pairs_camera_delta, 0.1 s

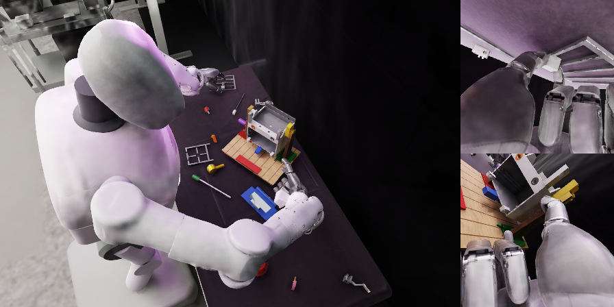R 186 49 1100, -51 -76 41, -10 -41 -90, 68, tips -61 -55 199, -58 -136 199, -27 -77 96, -7 -80 91, 11 -88 81. L -36 -323 1491, 51 44 74, 11 -88 46, 16, tips -46 82 191, -46 107 192, -27 77 97, -6 80 92, 12 87 83. Camera 1063, -1 -56 -83

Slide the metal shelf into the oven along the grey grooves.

R: position x=+0 y=+0 z=+0 rotation rx=+0.0 ry=-0.1 rz=+0.1 grip=+2 thumb thumb_x=+0 thumb_y=+0 thumb_z=+0 index index_x=+0 index_y=+0 index_z=+0 middle middle_x=+0 middle_y=+0 middle_z=+0 ring ring_x=+0 ring_y=+0 ring_z=+0 | L: position x=+0 y=-1 z=-2 rotation rx=+0.0 ry=+0.0 rz=+0.0 grip=-11 thumb thumb_x=+0 thumb_y=+0 thumb_z=+0 little little_x=+0 little_y=+0 little_z=+0
